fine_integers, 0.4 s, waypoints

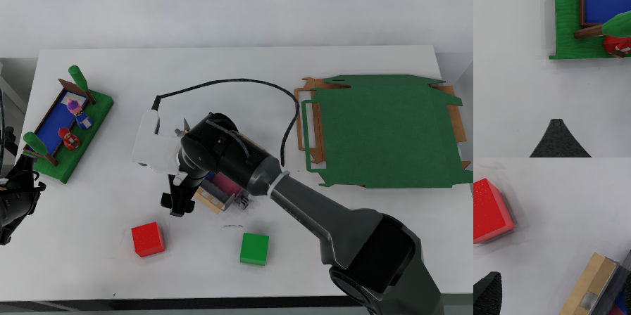R 278 115 136, 5 36 -93, 99 -14 0, 75. L 253 361 160, 46 10 -88, 85 -33 41, 0. Camera 4 -3 850, 42 1 -91, 0 -100 -1
27796,11517,13601,-21733,-18793,-4085,7495,25316,36113,16038,23202,16918,6510,0

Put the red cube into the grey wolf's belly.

22351,15292,10385,-17904,-21837,-3431,7602,25325,36124,16060,23209,16907,6500,0
